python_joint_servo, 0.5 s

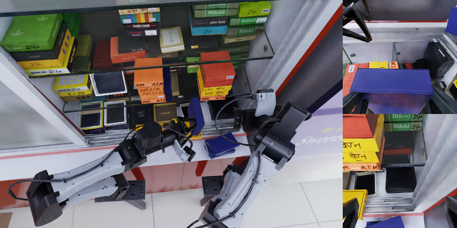R joints -41 40 66 -66 -35 -27, 193 -271 314, 85 2 -53, 3 -100 2, 98. L joints -60 52 33 10 7 89, 158 -79 264, 40 -90 -16, -9 14 -99, 68. Camera -147 15 896, 50 -2 -87, -5 -100 -1
right.servo_j([-0.711, 0.693, 1.158, -1.159, -0.604, -0.469])
right.gripper.move(0.098)
left.servo_j([-1.041, 0.905, 0.575, 0.170, 0.117, 1.561])
left.gripper.move(0.068)

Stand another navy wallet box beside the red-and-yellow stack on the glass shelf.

left.servo_j([-1.049, 0.907, 0.591, 0.294, 0.129, 1.569])
left.gripper.move(0.058)
